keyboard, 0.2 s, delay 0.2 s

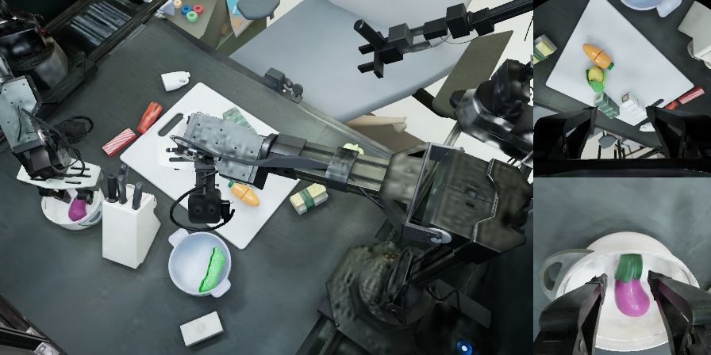R -393 819 360, 0 100 -1, 99 0 -11, 39. L -93 657 374, -5 93 36, -100 -4 -4, 60. Camera 846, 0 89 45, 100 0 0

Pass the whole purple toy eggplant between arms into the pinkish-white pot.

R> a2 r30 w4 L> s1
